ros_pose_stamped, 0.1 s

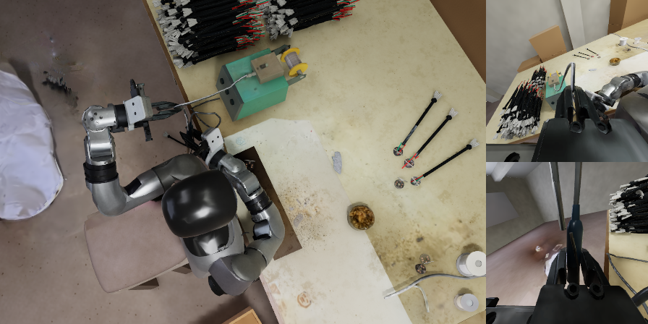R 21 264 126, -46 88 -6, 86 43 -28, 18. L 19 239 330, 95 -9 -30, -19 -93 -32, 4. Camera 14 -166 1153, 11 27 -96, 93 -38 0
right_pose: {position: {x: 0.0212, y: 0.2635, z: 0.1259}, orientation: {x: -0.460, y: -0.563, z: -0.270, w: 0.632}}
right_gripper: {position: 0.0183}
left_pose: {position: {x: 0.0193, y: 0.2394, z: 0.3305}, orientation: {x: -0.786, y: 0.176, z: -0.588, w: 0.074}}
left_gripper: {position: 0.0038}

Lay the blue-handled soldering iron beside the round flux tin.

right_pose: {position: {x: 0.0217, y: 0.2623, z: 0.1290}, orientation: {x: -0.458, y: -0.562, z: -0.270, w: 0.634}}
right_gripper: {position: 0.0000}
left_pose: {position: {x: 0.0193, y: 0.2392, z: 0.3306}, orientation: {x: -0.785, y: 0.177, z: -0.589, w: 0.074}}
left_gripper: {position: 0.0000}
